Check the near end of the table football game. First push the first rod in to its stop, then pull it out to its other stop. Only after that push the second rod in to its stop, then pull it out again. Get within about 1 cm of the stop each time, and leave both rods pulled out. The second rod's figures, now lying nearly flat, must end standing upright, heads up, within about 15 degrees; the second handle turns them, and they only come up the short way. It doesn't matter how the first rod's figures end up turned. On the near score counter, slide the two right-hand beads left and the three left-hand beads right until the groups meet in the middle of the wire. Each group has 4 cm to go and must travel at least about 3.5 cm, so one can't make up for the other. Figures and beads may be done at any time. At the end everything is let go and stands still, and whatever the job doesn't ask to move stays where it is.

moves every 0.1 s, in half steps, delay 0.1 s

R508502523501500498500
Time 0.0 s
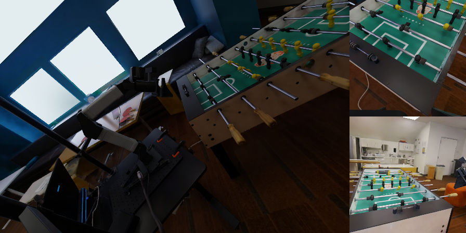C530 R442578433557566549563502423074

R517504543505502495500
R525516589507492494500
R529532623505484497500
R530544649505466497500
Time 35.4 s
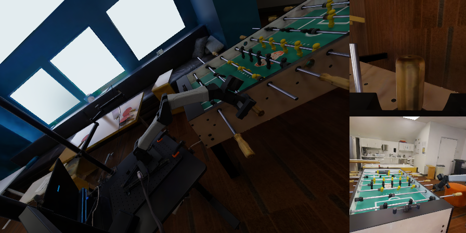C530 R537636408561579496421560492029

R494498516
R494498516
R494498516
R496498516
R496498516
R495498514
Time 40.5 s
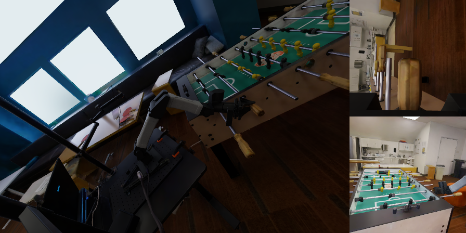C530 R538635406588536470461592495029

R499502513501502498472
R499502513501502498472
R500508498500498502490
R500512484500494508490
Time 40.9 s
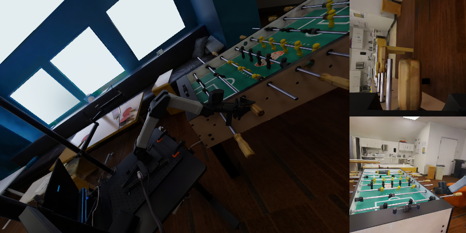C530 R538635406588534469462593495028

R502518442500492516490
R504522402498490525490
R509520359497490530490
R514516323497490530490
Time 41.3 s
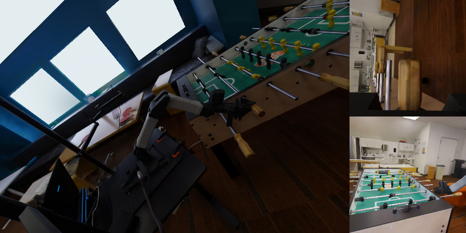C530 R539635403588537470460591495028

R520512303498494523490
R521508307500492515490
R517510326502490510490
R516512339502492508490
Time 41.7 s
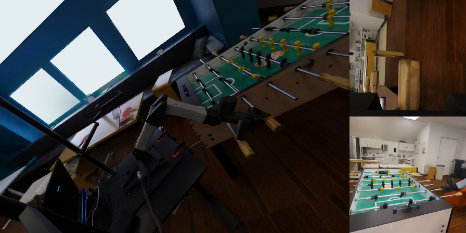C530 R542635374584544469452587494028

R514514346504492507490
R514516346504492507490
R515516348505492505490
R513516350507494502490
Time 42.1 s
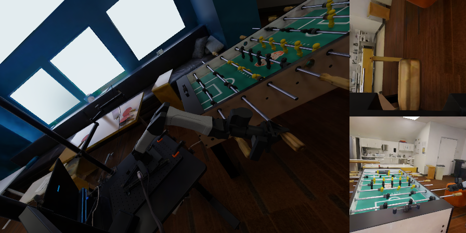C530 R545635347583546468450586494028

R511514373508494500490
R508514395508494500490
R505514422509494502490
R502514442509494504490
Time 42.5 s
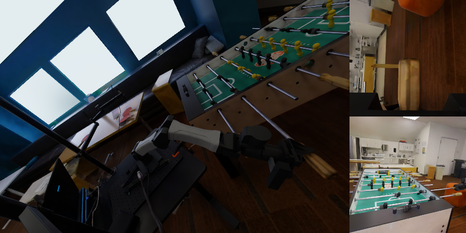C530 R547635323583544466452587494028

R500514459509492502490
R500510467509492502490
R505508462505498497490
R507504457502502491490
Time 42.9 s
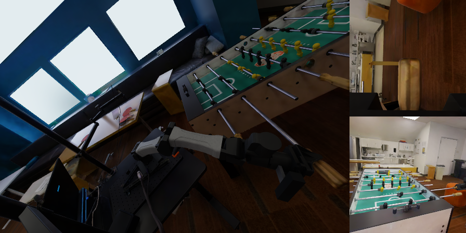C530 R548635319583548472449586495028

R509502463498508486490
R510500466496510485490
R508502475496512485490
R505504480496512485490
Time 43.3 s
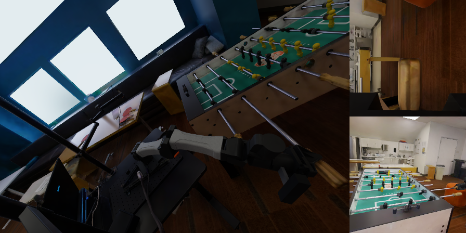C530 R548635319583550476448585495028

R504504476497514486490
R504504476495512489490
R504506476496512493490
R504506476496512493490
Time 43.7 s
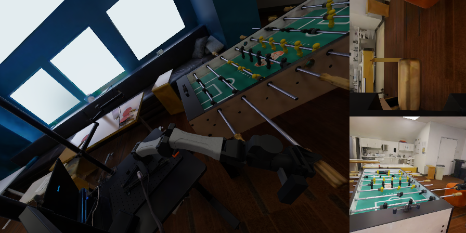C530 R548635319585547475450587495028

R504506476496512493490
R504506476496512493490
R504506476496512493490
R504506476496512493490
R504506476496512493490
R504506476496512493490
R504506476496512493490
R504506476496512493490
R504506476496512493490
R504506476496512493540
R504506476496512493540
R504504476496512493540
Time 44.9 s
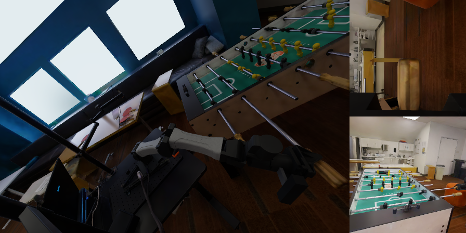C530 R548635318585546473452587496040

R498514484498504499523
R491524488
R488530495502498508500
R490526501502498508500
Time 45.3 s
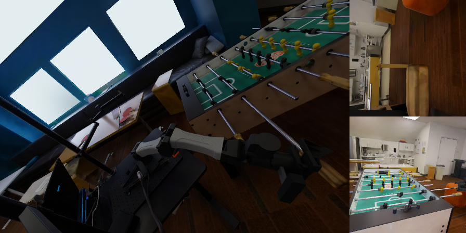C530 R550633317586541469456590496073

R492518500501498506500
R494508500
R498496499500498498500
R501486498500498492500
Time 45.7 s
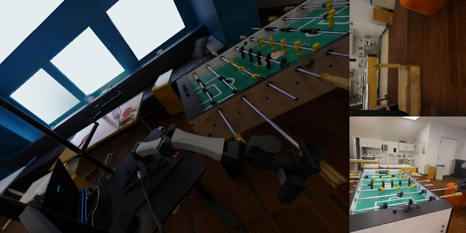C530 R549636317585543469454589496073

R504478499500500484500
R510460499499500473500
R514442505499500463500
R515422511499498457500
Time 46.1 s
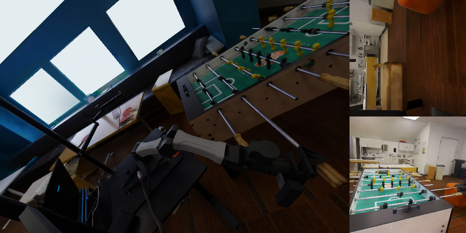C530 R548641317586541469456590497074

R513420517501498456500
R509420520501498456500
R511420518502498452500
R510420514502498450500
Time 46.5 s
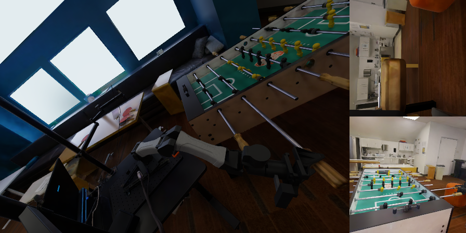C530 R548641319591527469471596499074

R509420510503498446500
R509426510504498441500
R503452512506496443500
R501474512506496445500
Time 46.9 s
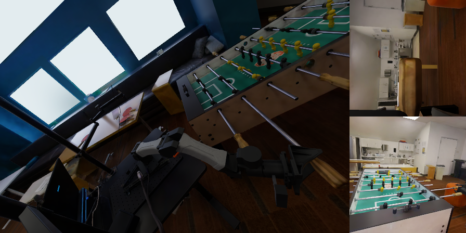C530 R549635319595507469492600500074

R502474510506496451500
R504460509503496456500
R506450509502498467500
R506456509500498475500
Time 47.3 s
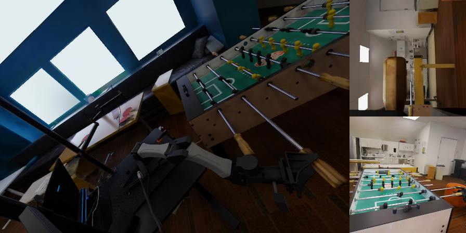C530 R548639319595492469510599504074

R506458507499498482500
R506458507498498486500
R506458507499498488460
R506460507499498488460
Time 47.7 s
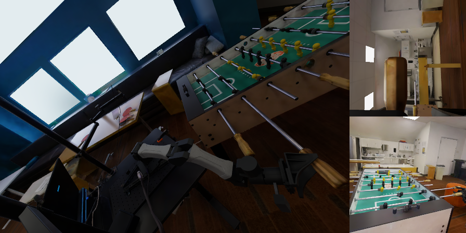C530 R549638319594487469515599504067

R506470507500498492460
R508492506502498500461
R508502506503498503470
R508502506503498503471
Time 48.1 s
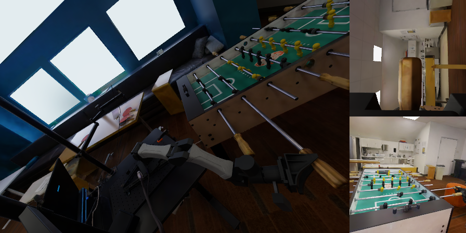C530 R548634319593481469521598502030

R508502506503498503471
R510508506501498510490
R510516506501498518490
R509528504499498535490
R509538504499498552490
R506544500498498566490
R503548497499498575490
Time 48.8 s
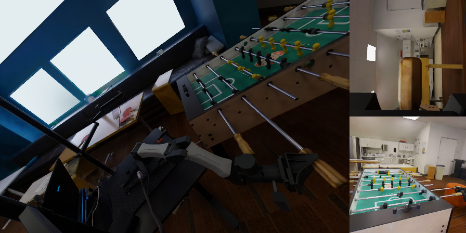C530 R548634319595489470512599501030

R500546498499500575490
R497546497499504575490
R496546493498510571490
R495544487498512566490
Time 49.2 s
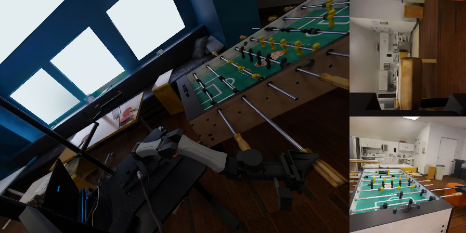C530 R548634319596514476485599498030

R495540481498514556490
R494536477496516550490
R500500500500500500490
R500500500500500500490
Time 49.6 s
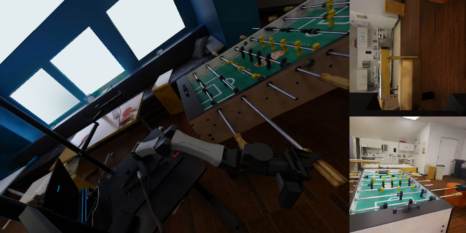C530 R548634319592534478465594496030

R500504508501502487490
R500504508500502494490
R500504508
R500504508
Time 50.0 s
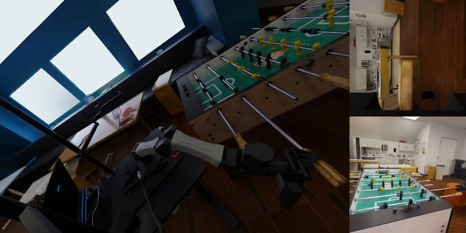C530 R548634319592532479467594497030

R500504508
R500504508500502498540
R500504508500502500540
R500504506500502500540
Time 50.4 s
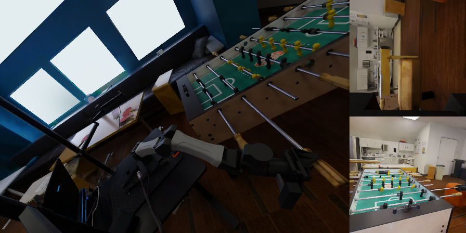C530 R547636320592532479467594497041

R502488501497500497522
R506474490496502493500
R504472484496502493500
R505472486496502493500
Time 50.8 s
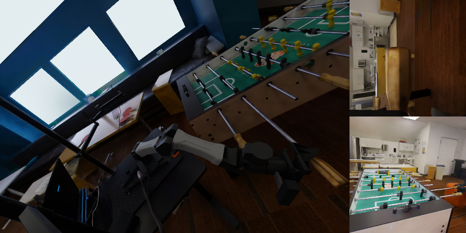C530 R547639323591535480464593498073

R502464491496500491500
R500456494496500491500
R491444496496500491500
R483432498496500493500
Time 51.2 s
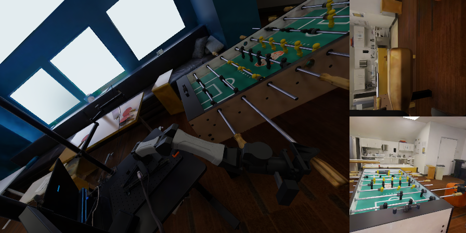C530 R547638323592534479465594498073

R470416497496500491500
R463402493495500489500
R450400490495500489500
R445404485496500491500
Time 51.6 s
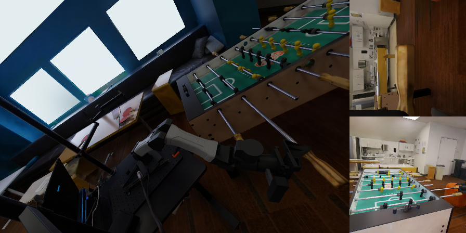C530 R541633324591535479464593498073

R447414487496498493500
R456422489496498493500
R470436495497496495500
R479448499497496495500
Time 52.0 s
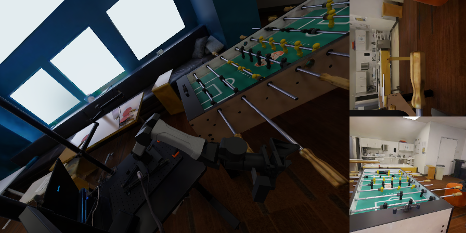C530 R533622321591534477465594499073

R488462503497494497500
R493474504497496497500
R494480501
R494482501
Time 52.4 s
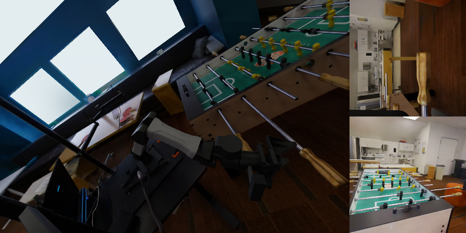C530 R532619321592533477466594499073

R496480501
R496478501497496497500
R498476499497496497500
R498480499
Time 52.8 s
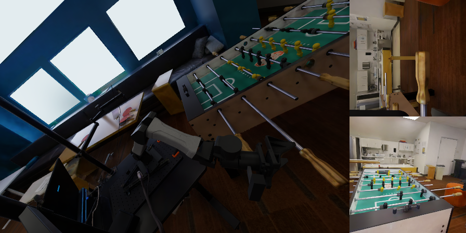C530 R532619321592533477466594498073

R500488498
hold
R500506502
R500508502
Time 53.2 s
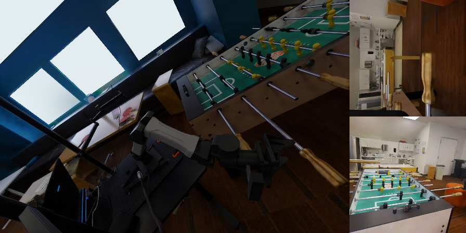C530 R531616321593531478468595497073

R500508502
R500508502
R500506502
R500508502
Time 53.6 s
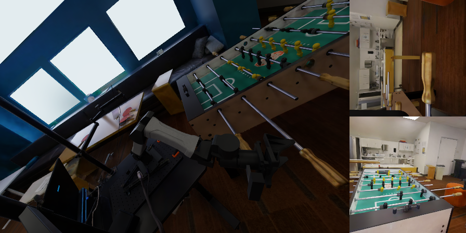C530 R531616321593531478468595497073

R500506502
R500506502
R500506500
R500506500
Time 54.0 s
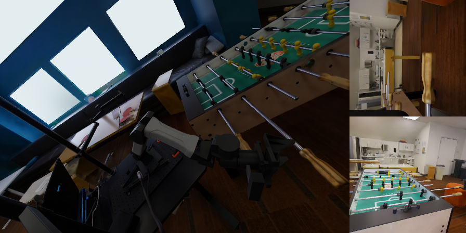C530 R531616321593531478468595497073

R500506500
R500506500
R500506502
R500506500
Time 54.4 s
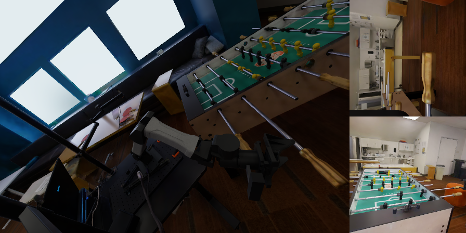C530 R531616321593531478468595497073

R500506500
R500506500
R500506500
R500506500
R500506500
done
